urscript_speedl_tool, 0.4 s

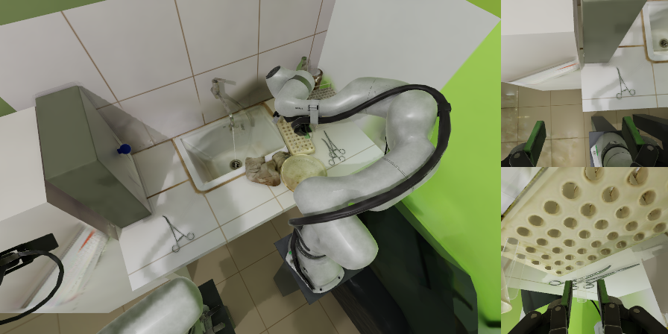R 265 890 711, 53 83 -19, 36 -1 93, 33. L -418 474 94, -24 86 44, 88 0 48, 91. Camera 961, 0 86 51, 100 0 0

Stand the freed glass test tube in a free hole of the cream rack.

speedl(in_tool([-0.102, 0.000, -0.145, 0.01, 0.01, 0.01]), a=5) # right
rq_move(0) # right
speedl(in_tool([0.000, 0.000, 0.000, 0.00, 0.00, 0.00]), a=5) # left
rq_move(0) # left
